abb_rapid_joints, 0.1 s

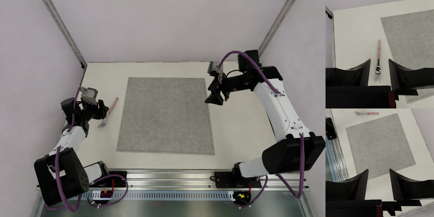R joints 5 86 86 -63 -49 -54, 310 -167 246, 23 77 -59, 95 -30 -1, 65. L joints 21 70 30 8 33 17, 335 351 107, 87 -24 -44, -25 -97 2, 55. Camera -115 15 852, 51 2 -86, 1 -100 -2
T_ROB_R: MoveAbsJ [4.8,85.8,85.7,-62.6,-48.8,-54.1], vmax, fine, tool0;
T_ROB_R: g_MoveTo 65.3;
T_ROB_L: MoveAbsJ [21.2,69.9,29.9,8.4,32.5,17.4], vmax, fine, tool0;
T_ROB_L: g_MoveTo 54.9;

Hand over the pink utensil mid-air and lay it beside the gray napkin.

T_ROB_R: g_MoveTo 65.6;
T_ROB_L: MoveAbsJ [22.8,65.9,32.9,0.0,33.2,19.6], vmax, fine, tool0;
T_ROB_L: g_MoveTo 57.9;
